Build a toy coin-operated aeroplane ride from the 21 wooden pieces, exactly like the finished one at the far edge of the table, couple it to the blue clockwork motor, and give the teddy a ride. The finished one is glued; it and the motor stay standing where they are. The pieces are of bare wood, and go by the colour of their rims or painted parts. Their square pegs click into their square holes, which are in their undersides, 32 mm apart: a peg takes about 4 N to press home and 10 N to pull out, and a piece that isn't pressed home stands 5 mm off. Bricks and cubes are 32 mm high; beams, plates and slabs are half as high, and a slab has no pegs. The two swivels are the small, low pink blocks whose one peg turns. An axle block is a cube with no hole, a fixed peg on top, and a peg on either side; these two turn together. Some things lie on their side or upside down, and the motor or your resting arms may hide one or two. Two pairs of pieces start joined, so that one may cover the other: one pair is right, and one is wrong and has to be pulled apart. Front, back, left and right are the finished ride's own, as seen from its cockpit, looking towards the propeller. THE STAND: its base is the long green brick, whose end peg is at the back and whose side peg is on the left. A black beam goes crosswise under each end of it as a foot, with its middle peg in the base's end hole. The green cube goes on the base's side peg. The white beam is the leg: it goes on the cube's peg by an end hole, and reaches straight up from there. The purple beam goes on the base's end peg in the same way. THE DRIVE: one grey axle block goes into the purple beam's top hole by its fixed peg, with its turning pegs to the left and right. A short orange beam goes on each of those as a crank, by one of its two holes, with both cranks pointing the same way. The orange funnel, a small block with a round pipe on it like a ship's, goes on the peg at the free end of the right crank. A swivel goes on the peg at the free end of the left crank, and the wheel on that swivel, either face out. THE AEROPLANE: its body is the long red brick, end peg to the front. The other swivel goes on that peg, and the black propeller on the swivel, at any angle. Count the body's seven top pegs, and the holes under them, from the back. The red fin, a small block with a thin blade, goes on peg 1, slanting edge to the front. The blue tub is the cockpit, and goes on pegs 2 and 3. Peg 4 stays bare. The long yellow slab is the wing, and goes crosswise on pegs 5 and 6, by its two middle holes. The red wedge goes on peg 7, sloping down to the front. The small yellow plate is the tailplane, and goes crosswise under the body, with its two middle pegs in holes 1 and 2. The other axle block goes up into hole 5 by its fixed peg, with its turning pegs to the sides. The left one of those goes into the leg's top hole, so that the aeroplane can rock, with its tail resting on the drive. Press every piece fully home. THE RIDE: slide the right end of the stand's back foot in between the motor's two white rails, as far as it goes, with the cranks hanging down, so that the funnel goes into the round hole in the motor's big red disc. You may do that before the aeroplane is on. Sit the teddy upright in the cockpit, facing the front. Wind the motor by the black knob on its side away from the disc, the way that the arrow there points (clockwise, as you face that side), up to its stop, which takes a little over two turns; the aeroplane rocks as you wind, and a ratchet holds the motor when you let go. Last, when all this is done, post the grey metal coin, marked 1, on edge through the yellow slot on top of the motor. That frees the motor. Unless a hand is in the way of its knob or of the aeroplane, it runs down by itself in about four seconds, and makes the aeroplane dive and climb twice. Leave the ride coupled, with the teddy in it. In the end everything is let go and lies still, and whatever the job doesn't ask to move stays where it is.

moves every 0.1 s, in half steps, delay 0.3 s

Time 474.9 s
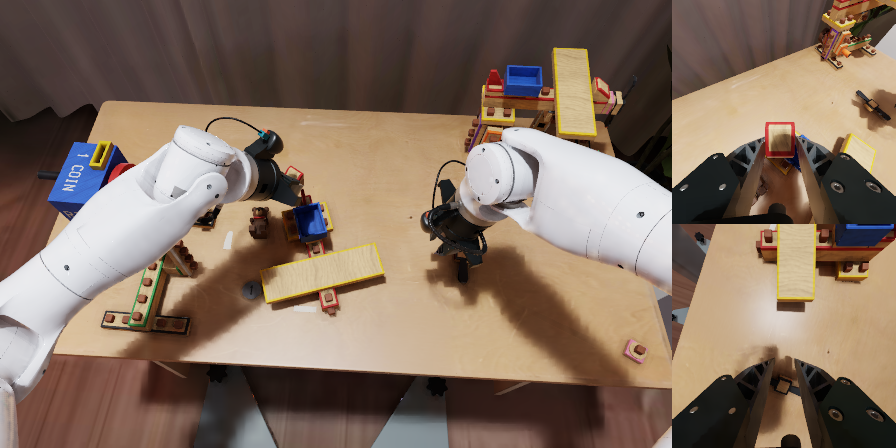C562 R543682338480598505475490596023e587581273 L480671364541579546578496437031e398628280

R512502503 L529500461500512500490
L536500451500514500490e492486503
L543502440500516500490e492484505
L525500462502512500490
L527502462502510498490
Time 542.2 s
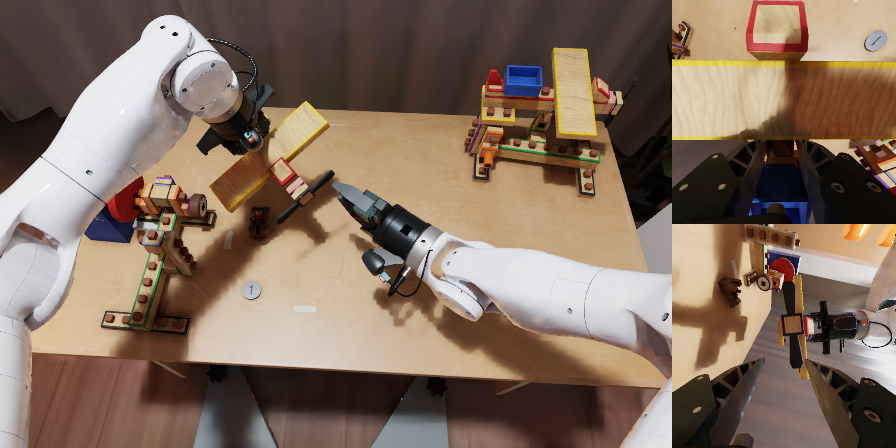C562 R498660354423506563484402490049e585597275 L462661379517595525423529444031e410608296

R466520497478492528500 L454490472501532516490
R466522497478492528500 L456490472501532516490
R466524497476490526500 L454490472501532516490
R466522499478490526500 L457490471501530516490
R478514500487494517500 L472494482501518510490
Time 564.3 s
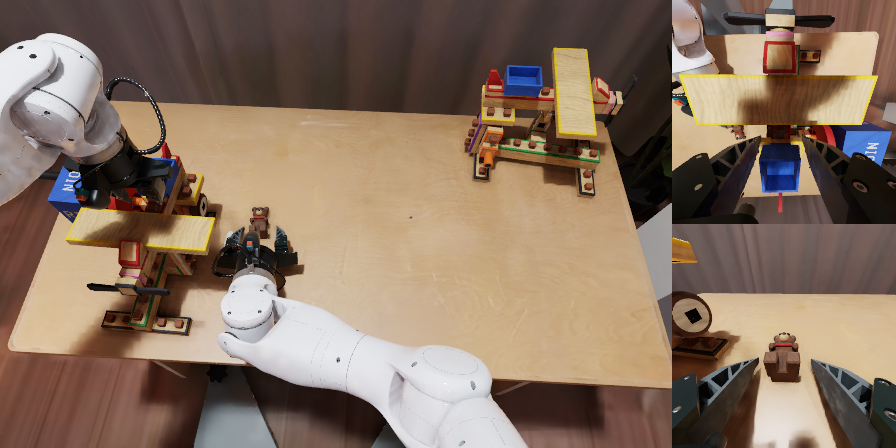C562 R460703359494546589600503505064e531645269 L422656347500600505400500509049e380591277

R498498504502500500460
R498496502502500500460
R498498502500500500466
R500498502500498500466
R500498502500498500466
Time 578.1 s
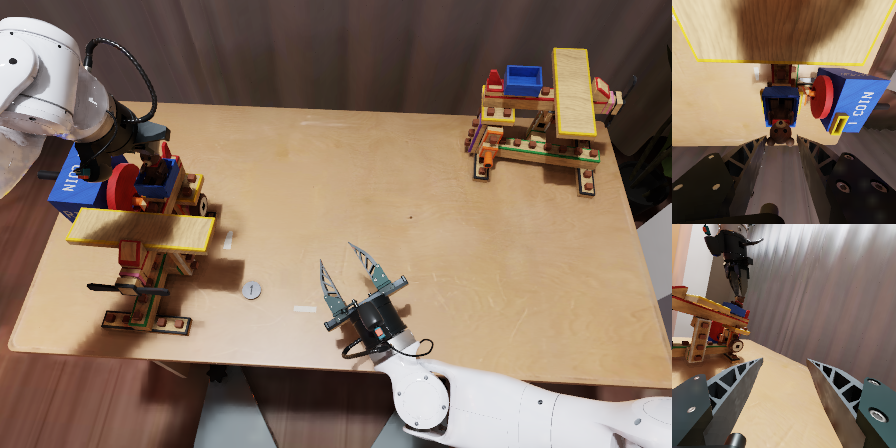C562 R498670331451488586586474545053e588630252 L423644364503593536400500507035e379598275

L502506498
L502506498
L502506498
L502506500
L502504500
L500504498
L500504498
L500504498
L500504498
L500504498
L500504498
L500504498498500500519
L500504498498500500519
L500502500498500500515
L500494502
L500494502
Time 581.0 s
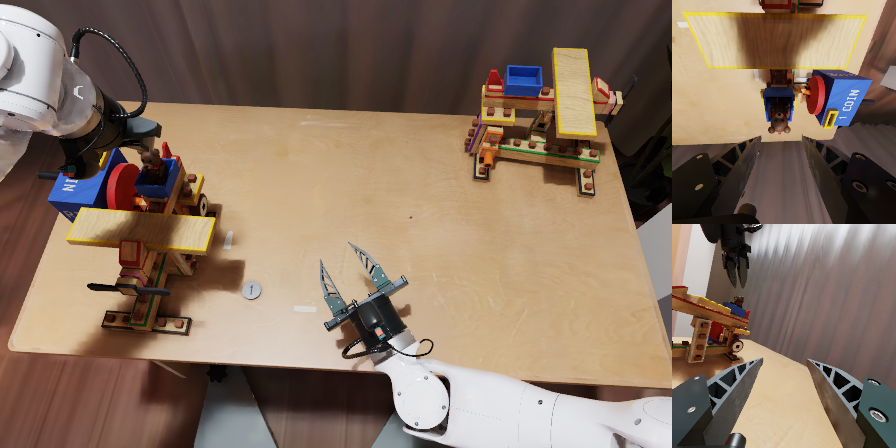C562 R498670331451488586586474545053e588630252 L422635360499591542401494511043e376596271

L477512484528512520500
L477512486530514518500
L475512484530514518500
L472514482528512520500
L474516482526512520500
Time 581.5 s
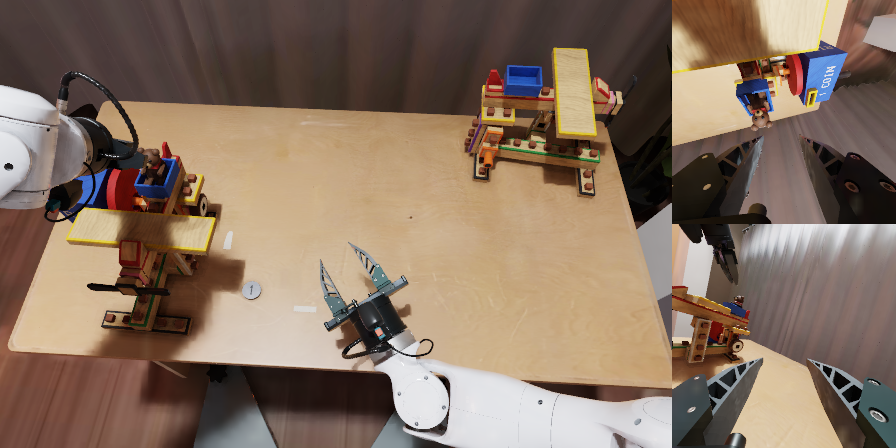C562 R498670331451488586586474545053e588630252 L416634359492575565405475517042e370596258

L477516484526512520500
L475516484528512520500
L474518482526514520500
L474520480526514520500
L471518484520514524500
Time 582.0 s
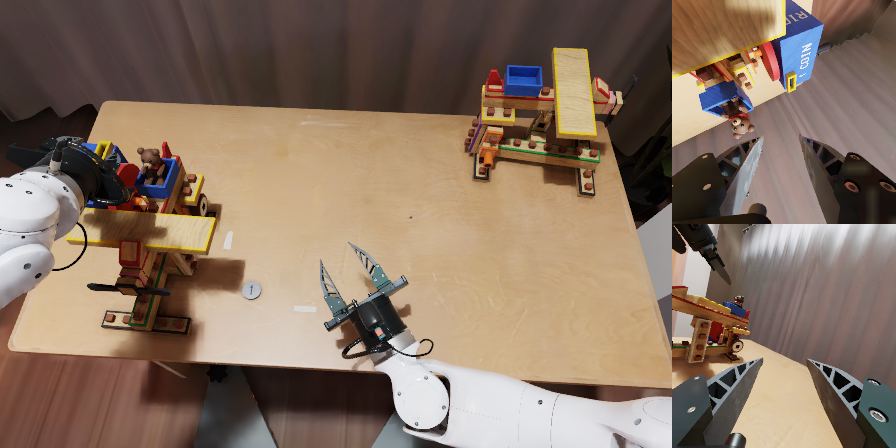C562 R498670331451488586586474545053e588630252 L410633358490548587414452516042e365591243

L467522487514514529500
L461516493503514532500
L461520495489512533500e501468488
L460508501485508533500e503470492
L464512501481508536500
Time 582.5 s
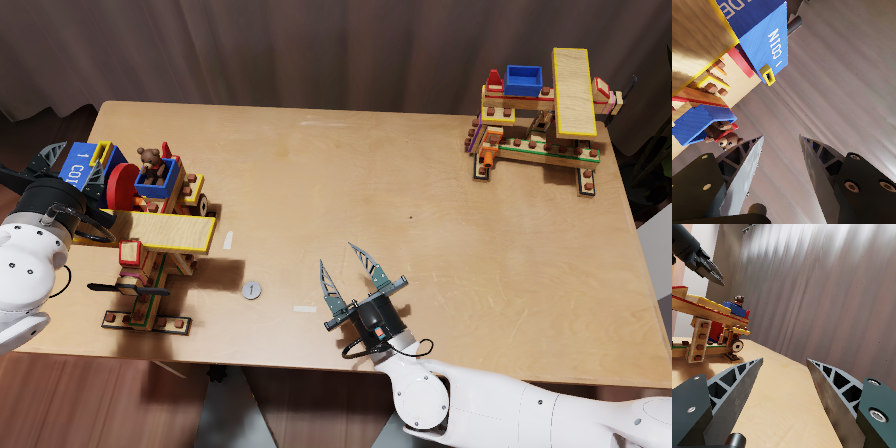C562 R498670331451488586586474545053e588630252 L404635356494530595429432517042e364586235

L466508503483510534500
L466504505483510534500
L462504505481508536500
L464502505483508534500
L466504505483508532500
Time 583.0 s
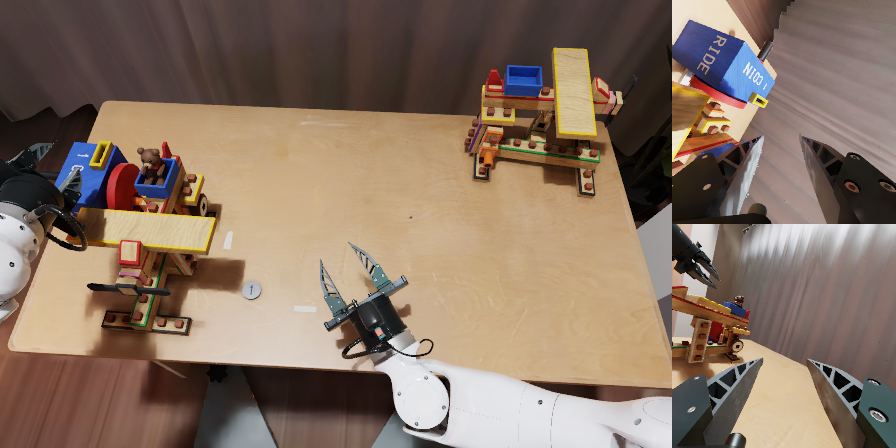C562 R498670331451488586586474545053e588630252 L396637356492541591455417534042e364581233

L466506503481508534500
L468506505483508534500e503486516
L468506505483508532500e503482518
L464514501479510534500
L462514503481510534500
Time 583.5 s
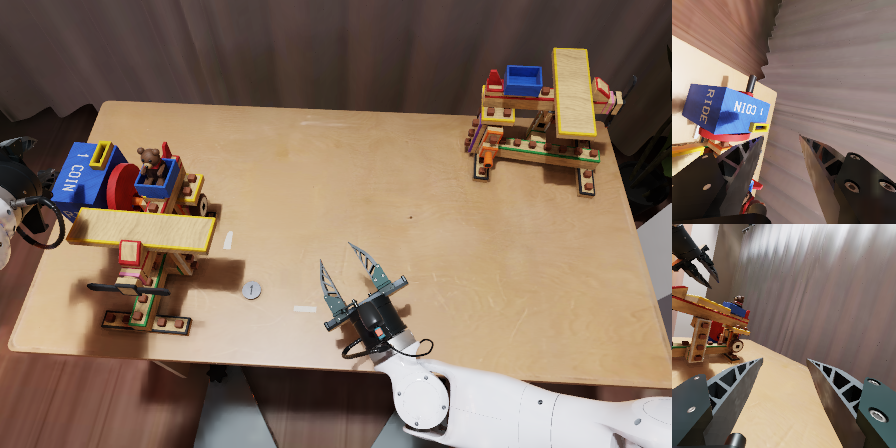C562 R498670331451488586586474545053e588630252 L387638357484552584485415550042e365580234

L460532507488516519500
L456556506493522507500
L450558502496518502500e509464515
L454560502499516492500e510472519
L458570503503520484500
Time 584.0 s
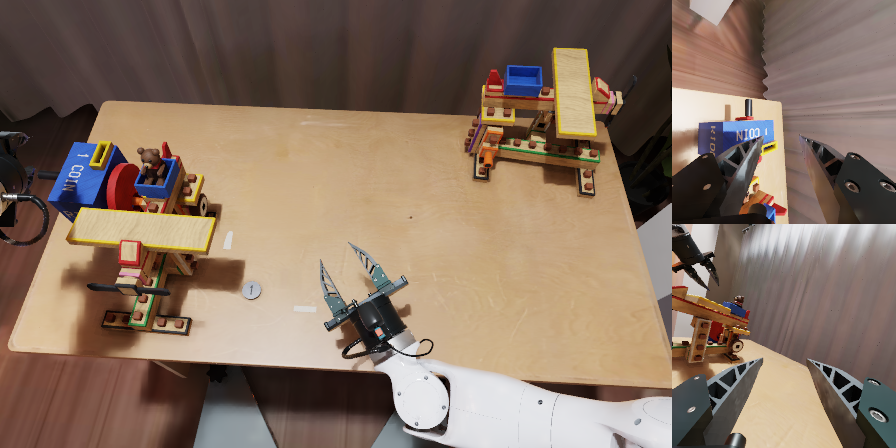C562 R498670331451488586586474545053e588630252 L379641360482557580511421560042e365577238

L462562499501512484500
L468556499501510486500e497520518
L476546504505514486500e500524520
L472554496501510488500
L478544498501508488500
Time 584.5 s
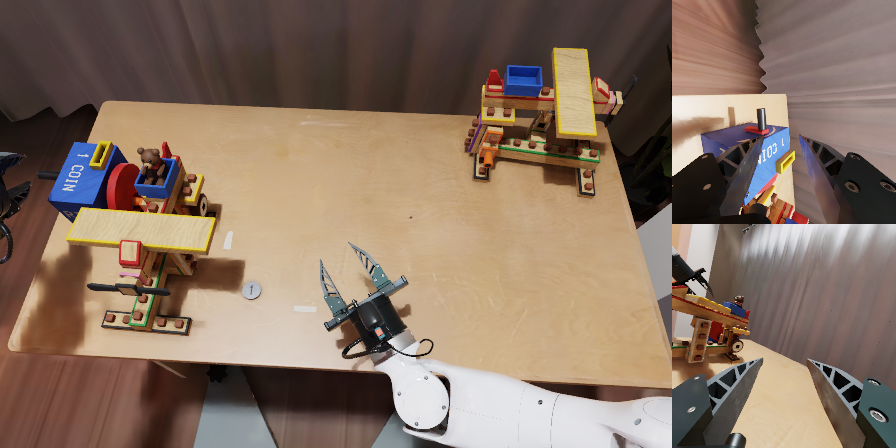C562 R498670331451488586586474545053e588630252 L371655363504554584511416554042e366578241

L488522501501504494500
L488518501502504496500e498520504
L492518501501506494500e501510514
L487528493498504494500
L491530493498504496500
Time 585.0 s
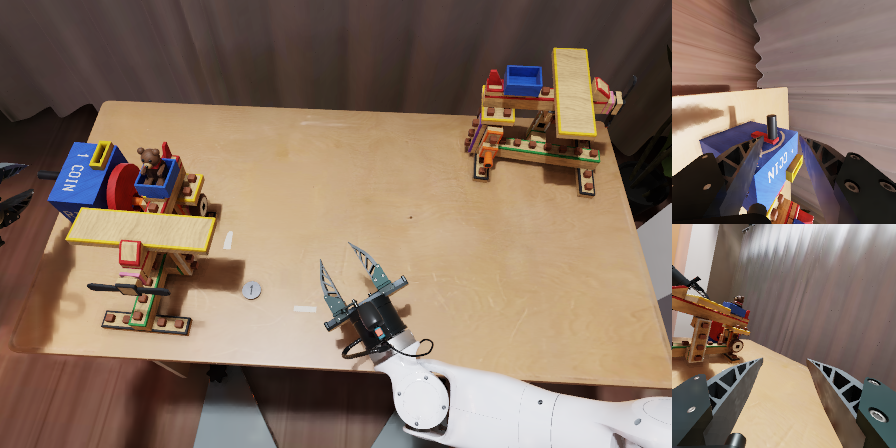C562 R498670331451488586586474545053e588630252 L367661363515551585508414550042e365585243

L492524495500504496500e509480537
L491528493498504496500e514466553
L493528493496506500500
L496522494
L500512496e505494516
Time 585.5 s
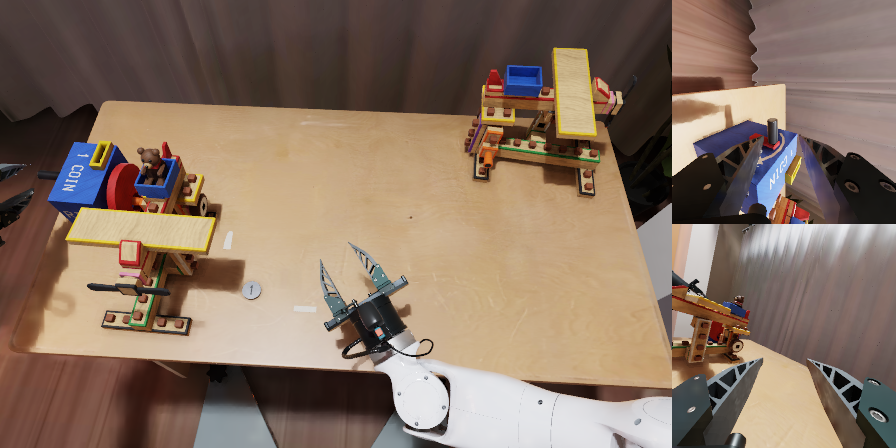C562 R498670331451488586586474545053e588630252 L364665364520548585505413548042e366586247

L502504498
L504504498
hold
hold
hold
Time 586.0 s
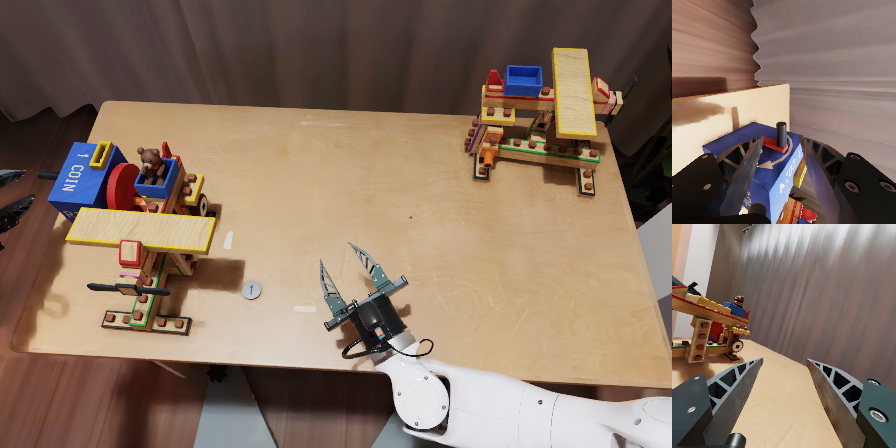C562 R498670331451488586586474545053e588630252 L363667363521549584505413549042e367583253

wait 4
L505510516
L510518529
L512520525498502500500
L507520517e524496550
L505516518e524496546
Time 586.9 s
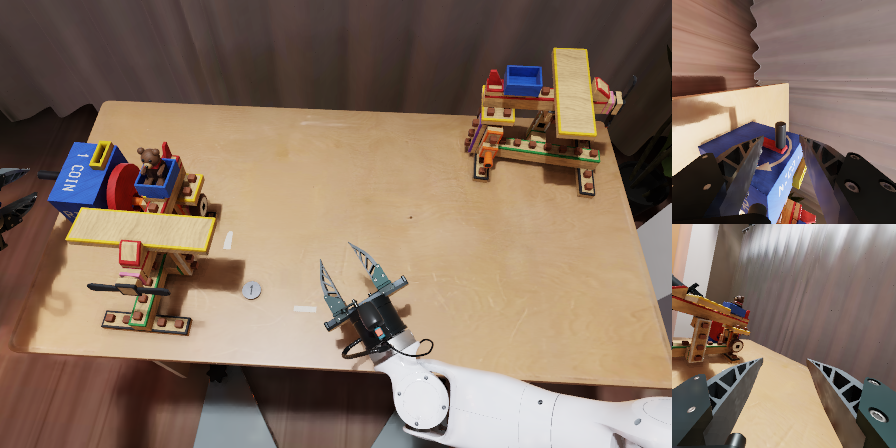C562 R498670331451488586586474545053e588630252 L365668366522549585505413549042e369583257

L507516515
L503514512
L501506510500502500500
L503506510
L501506512
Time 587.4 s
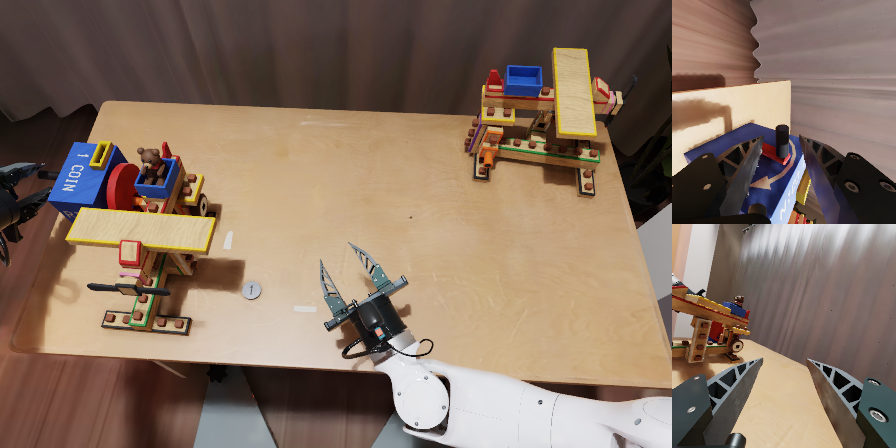C562 R498670331451488586586474545053e588630252 L367672371522550584505413550042e373583266

L503506514
L501504510
L500500504500500502466
L498498502500500502466
L498498502500500500479
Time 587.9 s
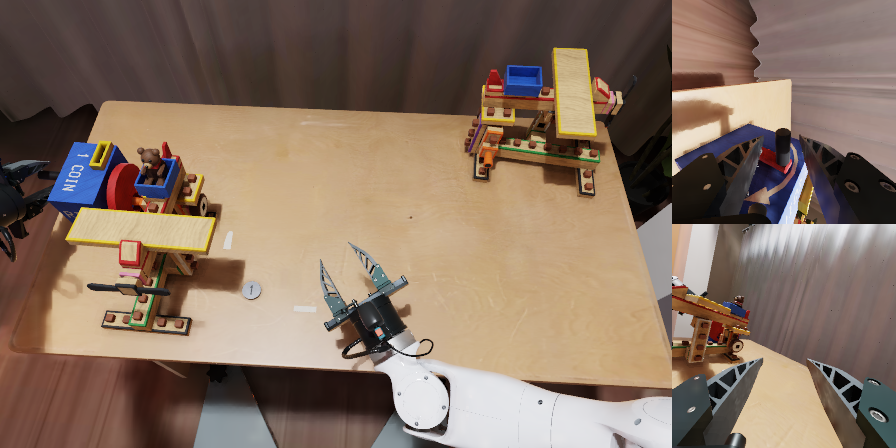C562 R498670331451488586586474545053e588630252 L368674373523550584505414550042e375584269

L498502498498500500492
L498502498498500500492
L498502498500500500492
hold
hold
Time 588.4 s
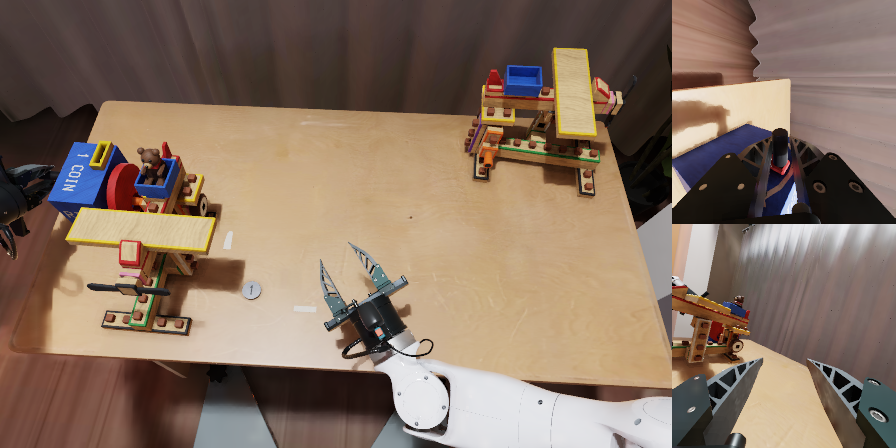C562 R498670331451488586586474545053e588630252 L368673373523549584506413550017e375584270

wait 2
L497502492
L497502488
L496506476500498502507
L495510468
L495518464498500500514
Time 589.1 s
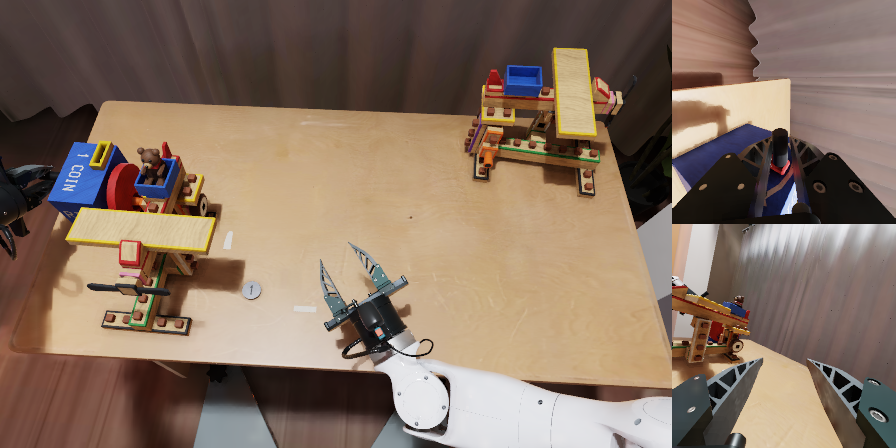C562 R498670331451488586586474545053e588630252 L368673373524549584505413549017e375584269

L495522466
L496524474500500498494e505504508
L496528478500500498487e509506515
L498542478496500502491
L498550478
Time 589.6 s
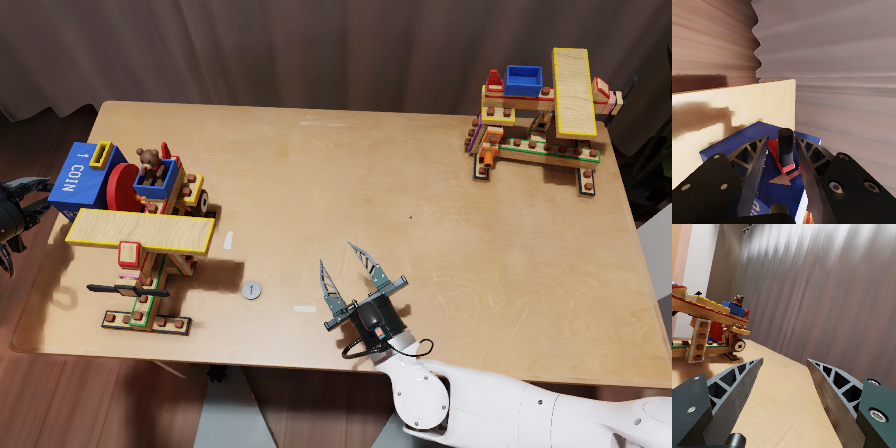C562 R498670331451488586586474545053e588630252 L367676367523549584506413549028e373584266

L499546488
L502540496
L502536504498502500491
L503536510498502500491
L503534516498500500492
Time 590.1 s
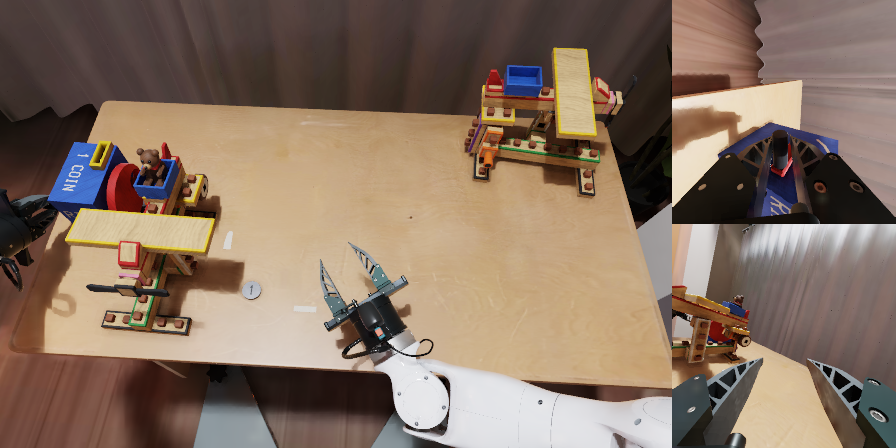C562 R498670331451488586586474545053e588630252 L366684364522549584505413549017e375588270

L504530520
L504524524
L504520528
L507512532
L507506532
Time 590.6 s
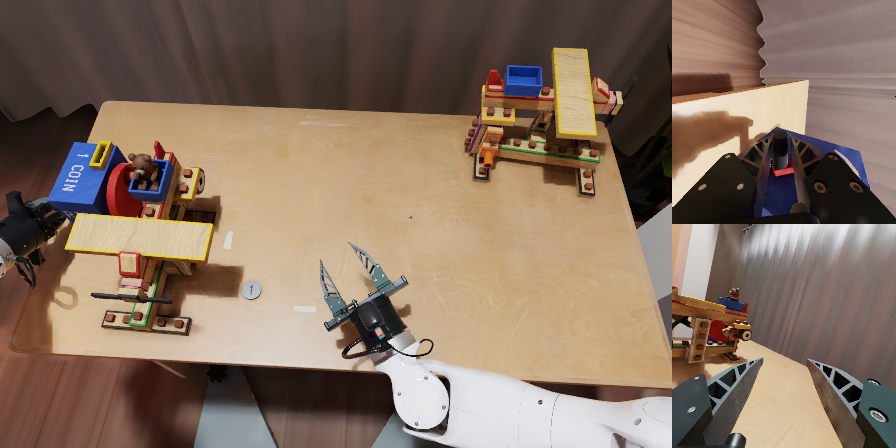C562 R498670331451488586586474545053e588630252 L367691368523550584505414550017e379596275

L507500534500502502506
L505494536
L505486534502500500509
L505480532
L504472530
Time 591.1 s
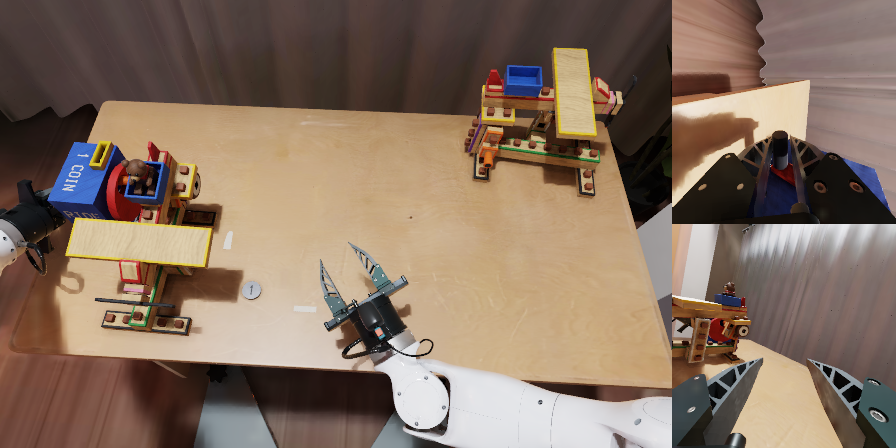C562 R498670331451488586586474545053e588630252 L368693375523551583506414551017e384601279

L507462532
L507450532506500500500
L507440534508500497500
L502436528508500497500
L501438518508500497500
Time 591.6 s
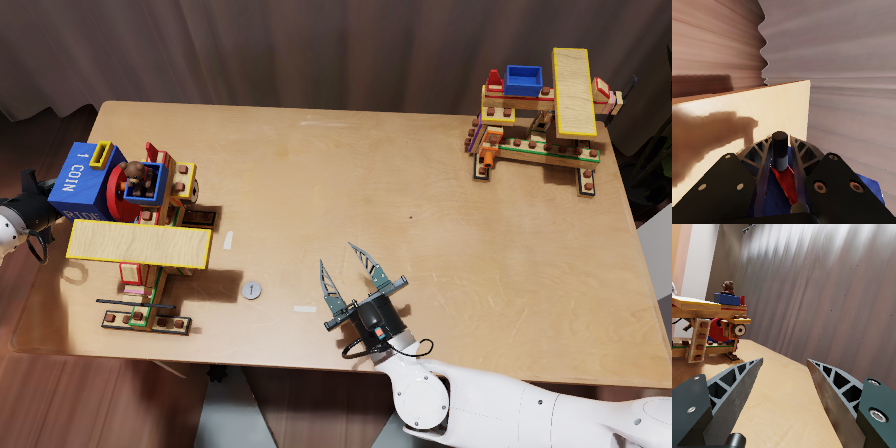C562 R498670331451488586586474545053e588630252 L368692379522553581507416553018e385601281

L499446506506498500490
L498452498
L497458488
L497466482
L494474474
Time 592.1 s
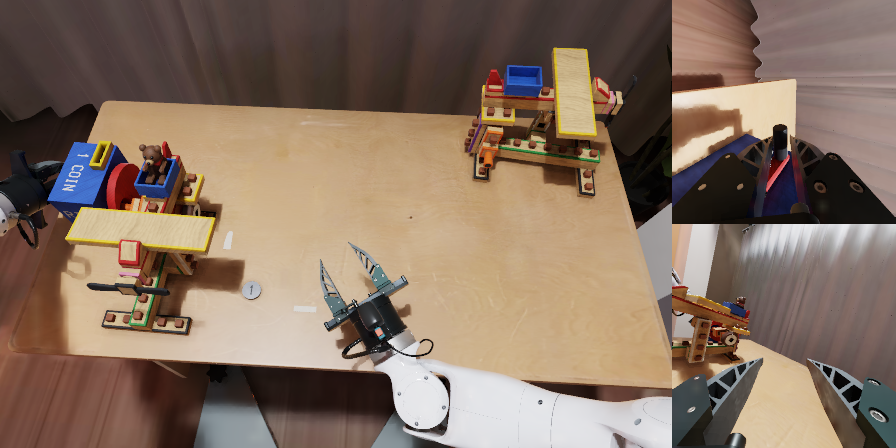C562 R498670331451488586586474545053e588630252 L369681381523551583507414551017e382593279

L494480470
L493488466
L493494464
L494500472
L494506476498500498505
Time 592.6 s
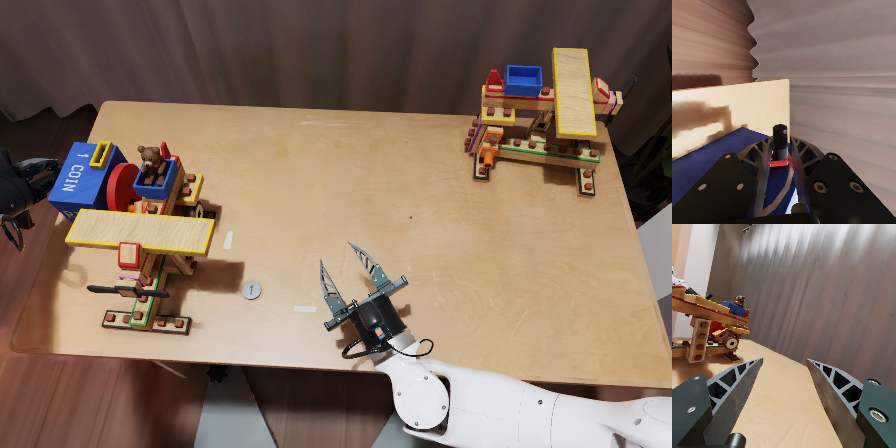C562 R498670331451488586586474545053e588630252 L368674377523549584506413549017e378585273

L494510476
L494512474
L494514474
L494516476496498502507
L494518476
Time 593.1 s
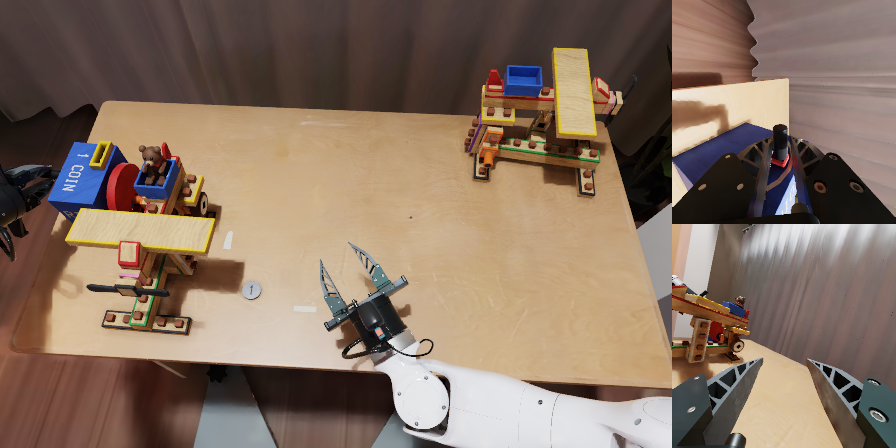C562 R498670331451488586586474545053e588630252 L368672372524548584505413548017e375583269

L494520478496500500509
L494522478
L494520480
L495520482e504498506
L497516486e504498506
